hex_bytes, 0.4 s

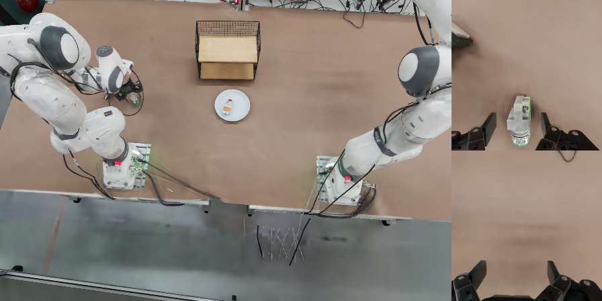R 580 799 853, 4 100 -6, 100 -4 -1, 83. L -478 1180 662, -2 100 -3, 87 3 50, 62. Camera 1209, 0 95 30, 100 0 0

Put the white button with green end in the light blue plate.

8008008008008008000007FE8068087F78037F7F25
